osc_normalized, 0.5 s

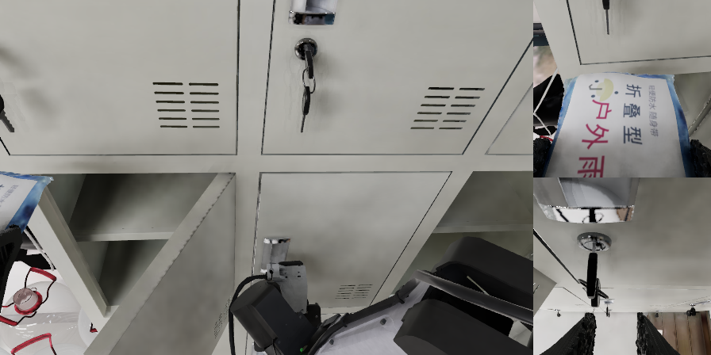R 351 -52 142, 69 -5 -72, -1 -100 5, 27. L 265 254 499, 91 -13 -38, -14 -99 0, 84. Camera 77 36 767, 68 -10 -73, -7 -100 7

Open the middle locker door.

[0.062, 0.006, -0.056, 0.004, -0.003, 0.002, 0.41, 0.000, 0.000, 0.000, 0.000, 0.000, 0.000, -0.66]
